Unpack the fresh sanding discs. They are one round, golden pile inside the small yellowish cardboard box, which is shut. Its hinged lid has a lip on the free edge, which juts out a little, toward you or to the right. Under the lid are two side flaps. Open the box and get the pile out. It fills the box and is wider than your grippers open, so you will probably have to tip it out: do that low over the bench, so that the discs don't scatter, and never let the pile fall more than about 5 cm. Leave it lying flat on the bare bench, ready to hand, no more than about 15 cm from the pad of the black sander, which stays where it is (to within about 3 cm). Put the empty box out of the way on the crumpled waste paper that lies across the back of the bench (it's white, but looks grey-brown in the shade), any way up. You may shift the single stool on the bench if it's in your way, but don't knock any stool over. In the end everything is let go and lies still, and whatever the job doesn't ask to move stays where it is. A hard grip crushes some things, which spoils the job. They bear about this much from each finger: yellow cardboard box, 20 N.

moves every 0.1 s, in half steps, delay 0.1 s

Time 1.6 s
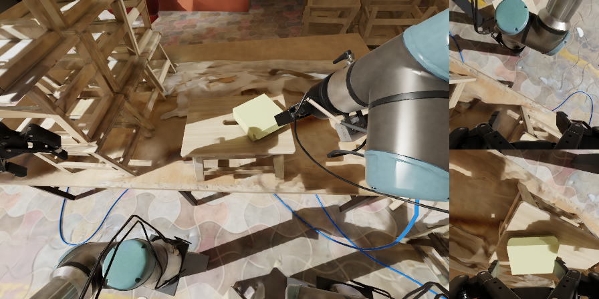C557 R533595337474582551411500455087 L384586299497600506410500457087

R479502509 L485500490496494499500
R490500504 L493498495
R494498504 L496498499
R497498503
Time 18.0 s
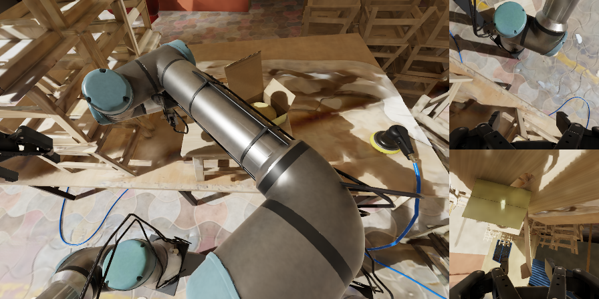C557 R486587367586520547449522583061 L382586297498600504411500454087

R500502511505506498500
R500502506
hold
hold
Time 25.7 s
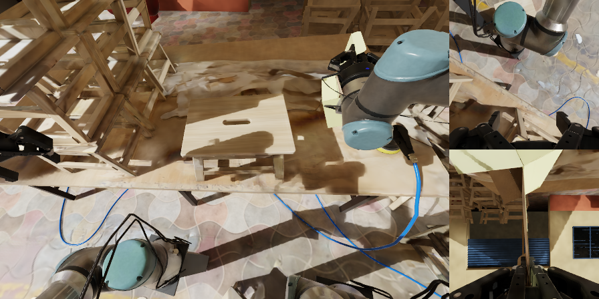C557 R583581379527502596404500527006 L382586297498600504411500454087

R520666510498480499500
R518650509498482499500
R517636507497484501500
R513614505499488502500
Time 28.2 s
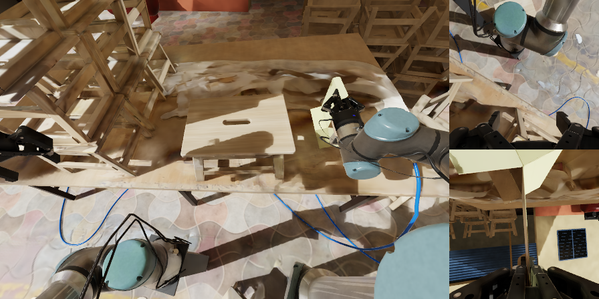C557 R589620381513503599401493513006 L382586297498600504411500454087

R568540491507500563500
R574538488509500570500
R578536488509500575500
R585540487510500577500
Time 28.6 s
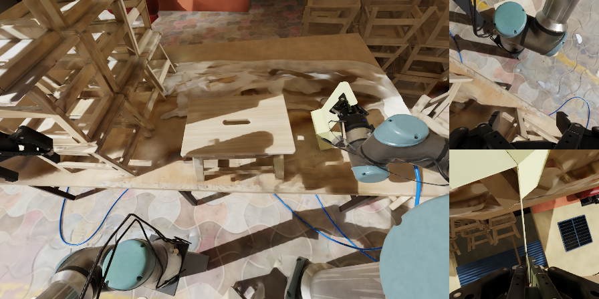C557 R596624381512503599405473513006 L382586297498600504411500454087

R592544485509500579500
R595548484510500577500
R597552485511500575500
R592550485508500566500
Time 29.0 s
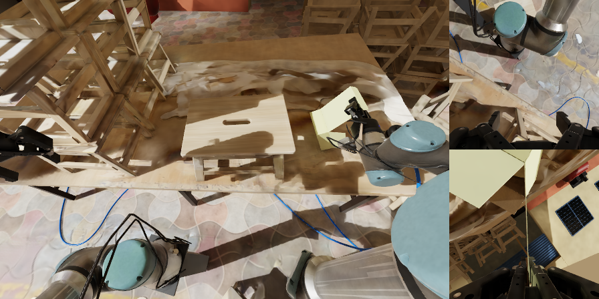C557 R608629379511503599421440511006 L382586297498600504411500454087

R585546487508500555500
R581544487505498547500
R578540488505498541500
R575536489504498534500
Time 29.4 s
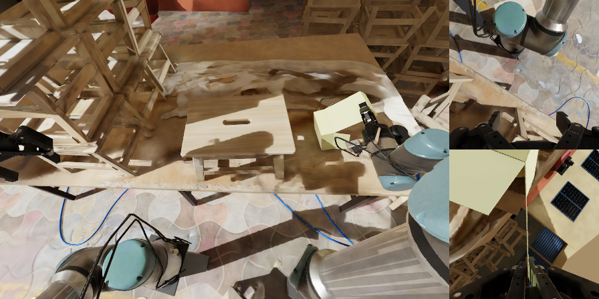C557 R618634378510502599438422508006 L382586297498600504411500454087

R574534488503500529500
R569530489503500525500
R567528488503500520500
R565526489501500518500
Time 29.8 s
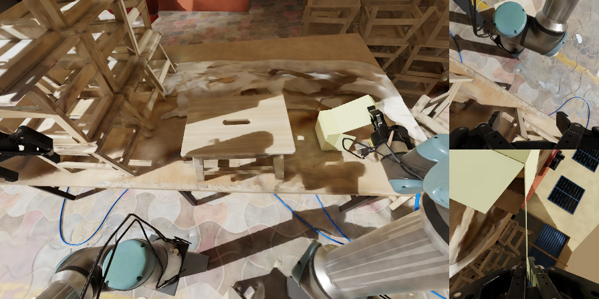C557 R626638377510502600447415507006 L382586297498600504411500454087

R564526491502500516500
R562522490502500512500
R559520491501500509500
R558518491501500507500
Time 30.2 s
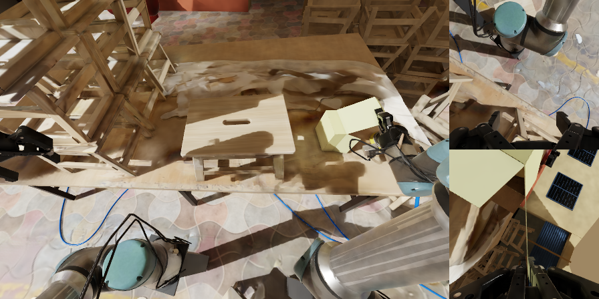C557 R635641375510502600454411506006 L382586297498600504411500454087

R558516491
R553514491
R549514491
R539510494
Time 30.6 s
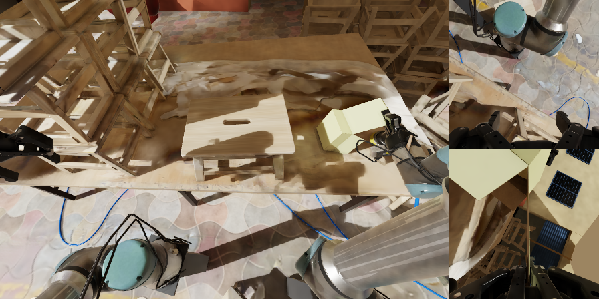C557 R641643375510501600456410506006 L382586297498600504411500454087

R530508495
R519506497
R512504498
R505504498
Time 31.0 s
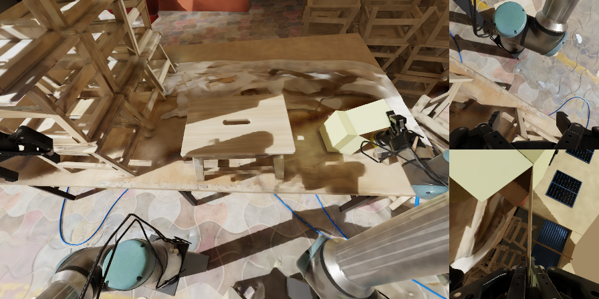C557 R645644374510501600456410505006 L382586297498600504411500454087

R503504499
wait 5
R489492500500500496500
R480486503498500488500
R453468505496500473500
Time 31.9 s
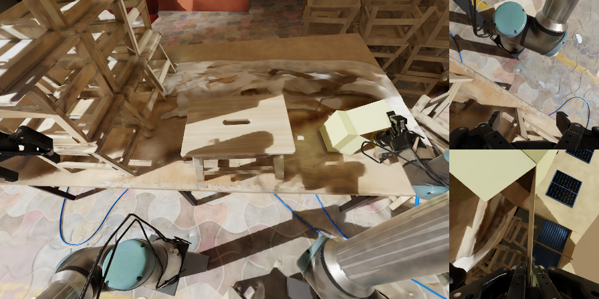C557 R646644374510501600456410505006 L382586297498600504411500454087

R430450509495500459500
R408438510492500445500
R393428513492500434500
R387428513491500425500
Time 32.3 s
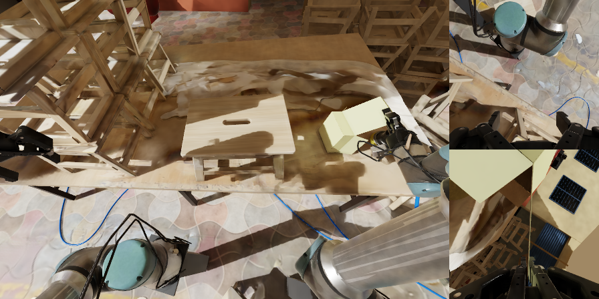C557 R638639375510502599443418507006 L382586297498600504411500454087

R384430514490500418500
R384434514488500416500
R384438514487500413500
R381448513492502417500
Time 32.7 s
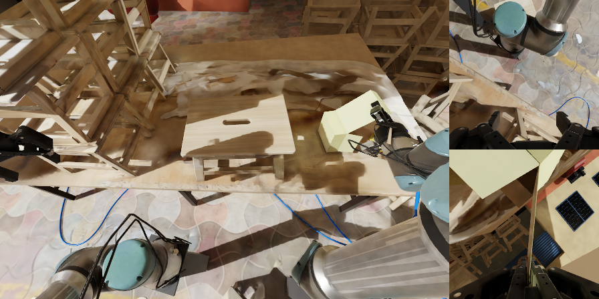C557 R625631377511503599420441510006 L382586297498600504411500454087

R378454514495502421500
R374462514500502425500
R372468513501502427500
R371472515502502436500
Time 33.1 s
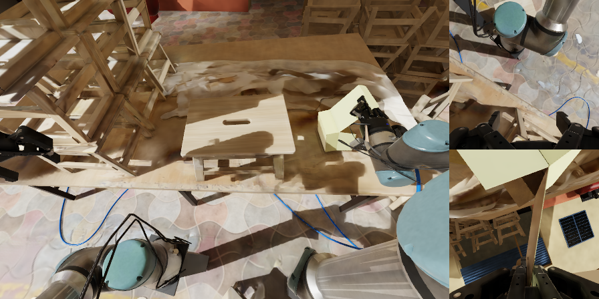C557 R611626379512502599405471512006 L382586297498600504411500454087

R371474515501502444500
R373472516500502457500
R375472517500500468500
R396458529499502476500
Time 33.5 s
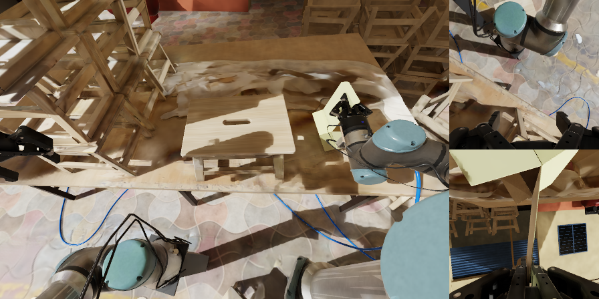C557 R595623381513498599401495513006 L382586297498600504411500454087

R417444540500502485500
R455418559500504489500
R483400575500504494500
R514398588500504496500
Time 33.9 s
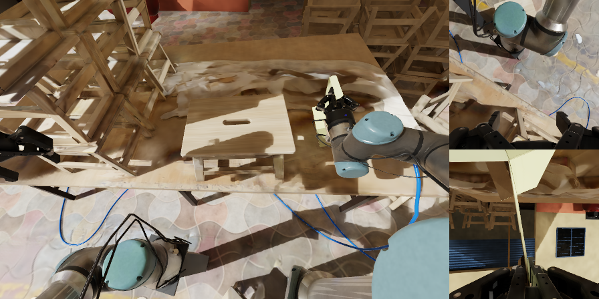C557 R585617385514497599401502514006 L382586297498600504411500454087

R537402597499506497500
R566424604499506497500
R588446608499508497500
R608468612499508497500
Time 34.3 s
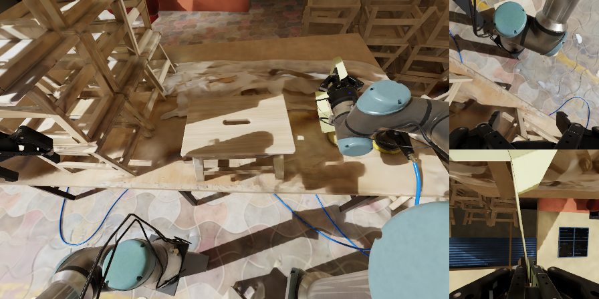C557 R589606396516498599401504516006 L382586297498600504411500454087

R624484616499508497500
R632494617499508497500
R636498619499508497500
R638502618499508497500
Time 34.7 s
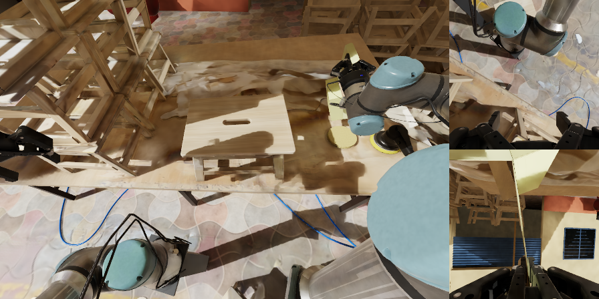C557 R603603410519498598402505519006 L382586297498600504411500454087

R638502618501508498500
R638504618501508498500
R638504618501508498500
R639504616499508497500
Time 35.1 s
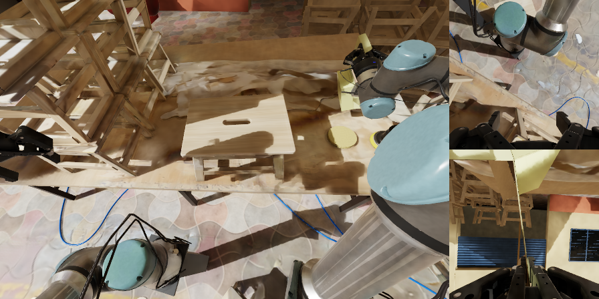C557 R619603424522498597403506522006 L382586297498600504411500454087

R639504616499508497500
R639504616499508497500
R639504616499508497500
R638504618499508497500
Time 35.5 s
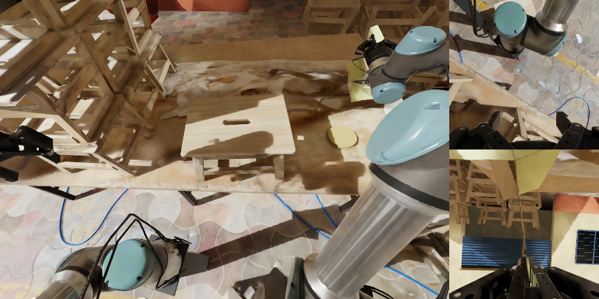C557 R636604439525498597404507526006 L382586297498600504411500454087

R637504615499508497500
R626504606499508497500
R615504595501508498500
R591502575501506498500
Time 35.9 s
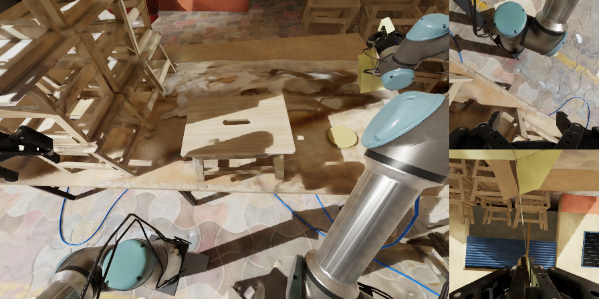C557 R652604453529498596404508529006 L382586297498600504411500454087

R569502558
R544502535
R526500521
R513500510
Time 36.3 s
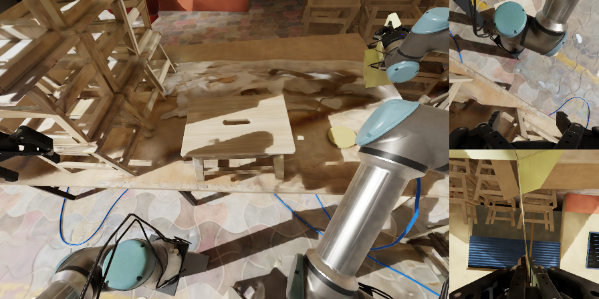C557 R661605460530498595405508530006 L382586297498600504411500454087

R507500505
hold
hold
hold
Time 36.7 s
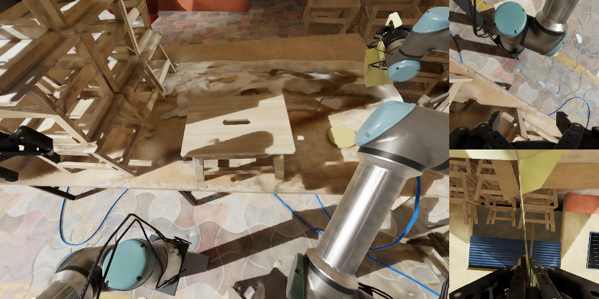C557 R663605461531497595405508531006 L382586297498600504411500454087

hold
R493502501499500497500
R487506506498500495500
R473518513494500487500
